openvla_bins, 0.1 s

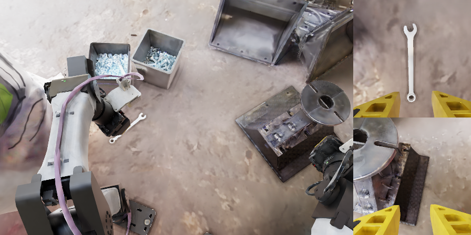R 343 75 572, 46 -19 87, 72 65 -24, 29. L -159 10 735, 23 22 95, 70 64 -32, 30. Camera 785, 3 -37 -93

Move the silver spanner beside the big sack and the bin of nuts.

done
